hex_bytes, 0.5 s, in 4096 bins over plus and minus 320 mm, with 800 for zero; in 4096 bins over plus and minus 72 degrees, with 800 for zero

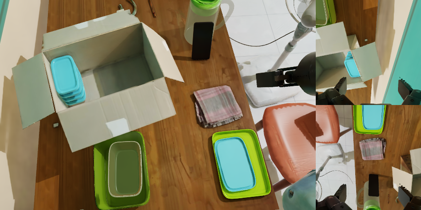R 261 480 286, -6 88 47, -99 1 -14, 88. L -375 471 210, -7 87 48, -99 -1 -13, 88. Camera 901, 0 91 42, 100 0 0

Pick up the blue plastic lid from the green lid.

94C7909C17A7A60797000800800800800800800000
